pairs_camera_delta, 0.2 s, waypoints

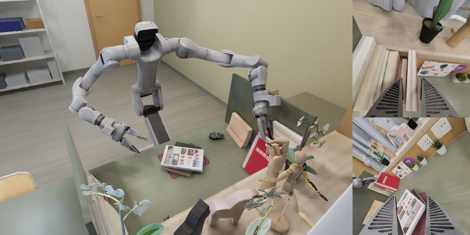R -184 147 1122, 86 51 -3, -50 86 7, 73. L 474 98 1103, 11 99 -9, -86 5 -51, 46. Base. Camera 948, 0 -83 -56

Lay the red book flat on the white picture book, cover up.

R: position x=+0 y=+0 z=+0 rotation rx=+0.0 ry=+0.0 rz=-0.1 grip=+1 | L: position x=+1 y=+12 z=-1 grip=-1 | base forward=+0 left=+0 turn_left=+0.0
